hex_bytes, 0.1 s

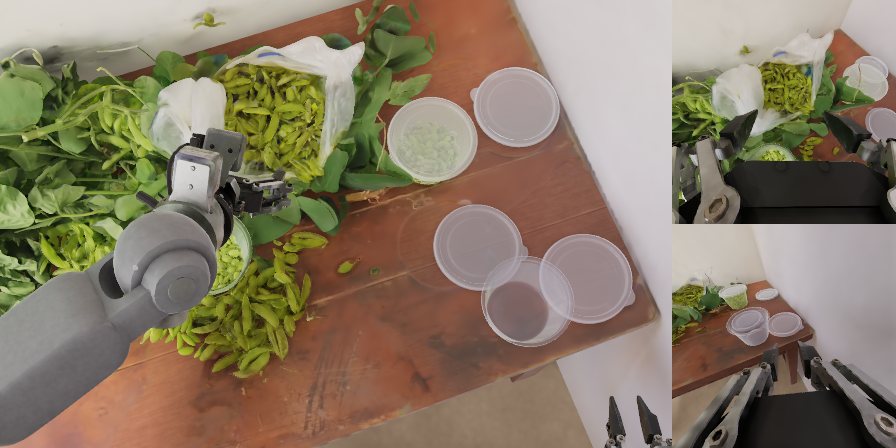R 342 1168 136, -2 49 87, 100 0 2, 31. L -110 1116 423, 17 75 64, 97 -1 -24, 88. Camera 1284, 0 96 29, 100 0 0

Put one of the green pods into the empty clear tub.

800800800800800800A8E80A81D8918167697FB000
